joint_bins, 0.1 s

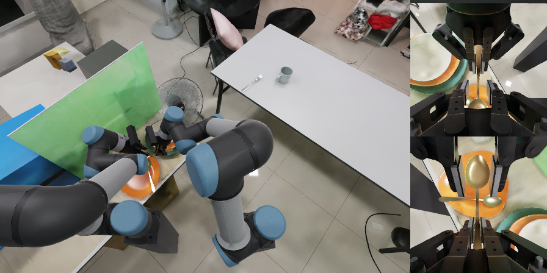R joints -150 -67 116 -143 -65 -82, 339 224 193, -17 38 -91, 92 39 -1, 9. L joints -180 -99 151 -155 -117 64, 319 273 239, 19 -46 -87, -92 -39 0, 28. Camera -143 -17 1229, 49 1 -87, 3 -100 1

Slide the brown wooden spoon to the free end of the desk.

128 128 128 128 128 128 0 128 128 128 128 128 128 82
